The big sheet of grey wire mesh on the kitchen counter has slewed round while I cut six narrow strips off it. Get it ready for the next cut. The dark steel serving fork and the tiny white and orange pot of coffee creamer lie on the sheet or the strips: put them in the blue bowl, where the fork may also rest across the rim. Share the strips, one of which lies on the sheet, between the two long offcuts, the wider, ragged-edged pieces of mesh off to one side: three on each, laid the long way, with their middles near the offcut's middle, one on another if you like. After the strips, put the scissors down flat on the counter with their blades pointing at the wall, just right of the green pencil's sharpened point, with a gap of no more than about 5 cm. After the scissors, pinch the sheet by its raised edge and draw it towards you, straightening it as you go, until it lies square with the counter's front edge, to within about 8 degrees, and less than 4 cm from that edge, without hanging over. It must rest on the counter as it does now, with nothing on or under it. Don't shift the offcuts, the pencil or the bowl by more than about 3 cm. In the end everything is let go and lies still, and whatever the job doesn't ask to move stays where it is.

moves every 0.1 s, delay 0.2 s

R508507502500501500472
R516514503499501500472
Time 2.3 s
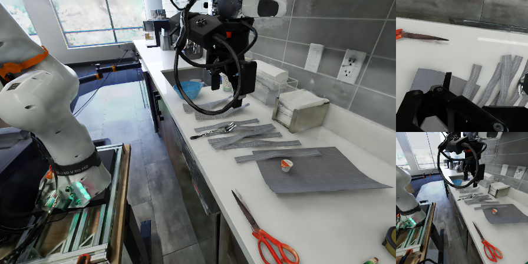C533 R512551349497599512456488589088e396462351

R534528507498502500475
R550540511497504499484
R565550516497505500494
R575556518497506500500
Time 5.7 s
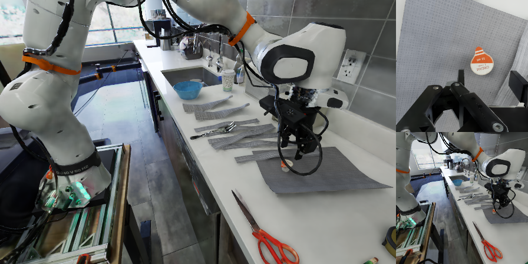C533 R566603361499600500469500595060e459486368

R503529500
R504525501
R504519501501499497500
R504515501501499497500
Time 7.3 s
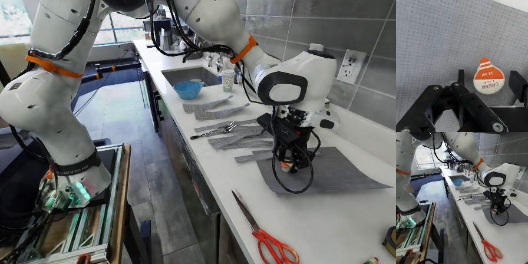C533 R567617361500600500470500596060e464492369

R498500499
R498499500
R499498501
R499498501
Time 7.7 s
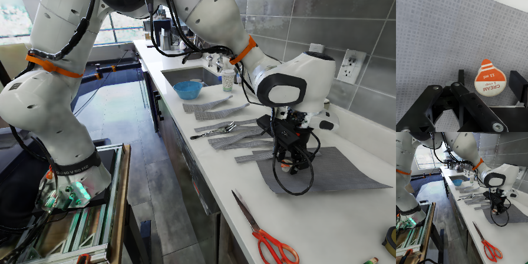C533 R567617361500600500469500595060e464492369

R499498500
R499498500
R499498500
R499498500500500500460
R499498500500500500460
R499498500500500500460
R499499500500500500460
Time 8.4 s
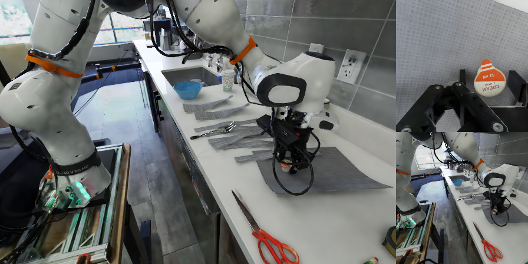C533 R567617361500600500469500595052e464492369

R498499500500500500462
R498500500500500500470
R499500500500500500470
R500500500500500500470
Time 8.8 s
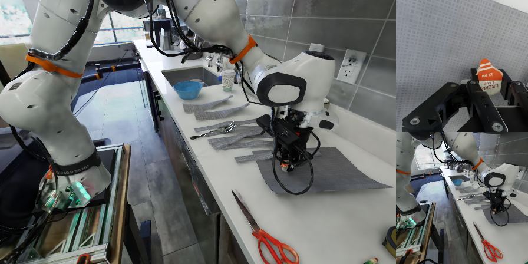C533 R567617361500600500469500595030e464492369

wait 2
R501488500
R501475500
R497459506
R491448512500499501490
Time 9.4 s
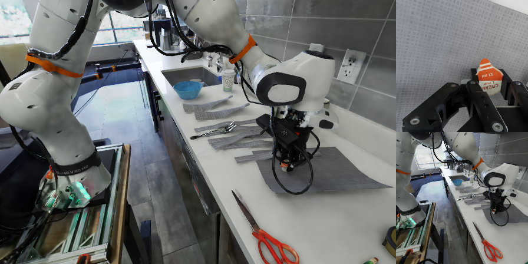C533 R567616361500600500469500595030e463491369

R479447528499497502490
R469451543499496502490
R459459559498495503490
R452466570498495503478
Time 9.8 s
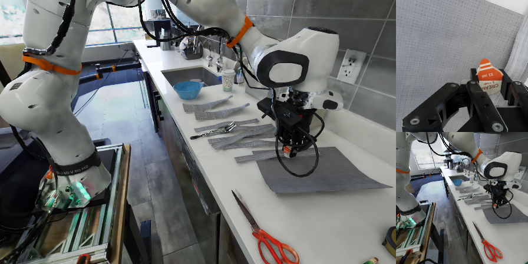C533 R566602366503600502467499594026e457485369

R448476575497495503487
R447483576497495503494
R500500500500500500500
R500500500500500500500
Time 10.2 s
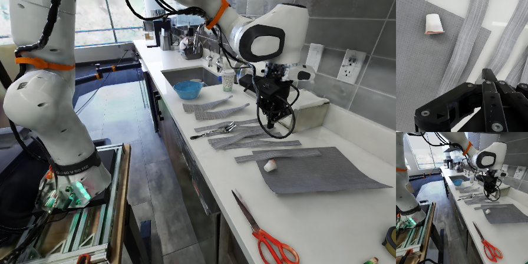C533 R555592389502600502459499591000e447477372

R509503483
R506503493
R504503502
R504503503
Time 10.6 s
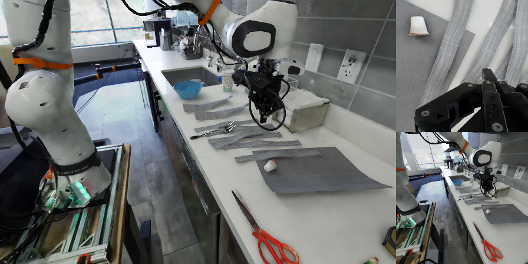C533 R552591391502600503457498590000e444475372

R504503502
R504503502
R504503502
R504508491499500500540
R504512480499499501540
